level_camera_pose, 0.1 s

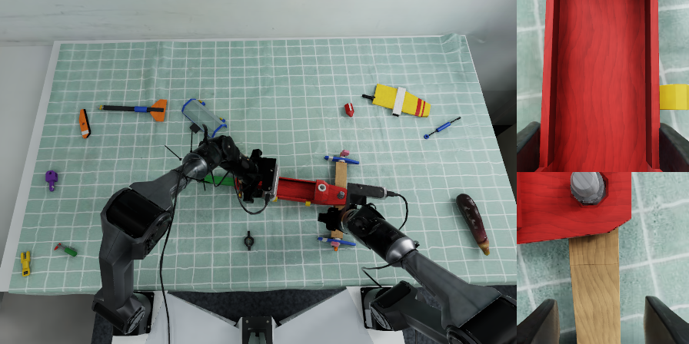R 217 867 201, 4 96 27, 99 0 -14, 46. L 25 894 301, 50 86 -10, -16 -2 -99, 58. Camera 928, 0 93 36, 100 0 0
R554717300504596527599500486046 L506724325550586490484498401058

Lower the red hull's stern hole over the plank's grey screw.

R554716301504596528599500486047 L506724325551586490484498401045
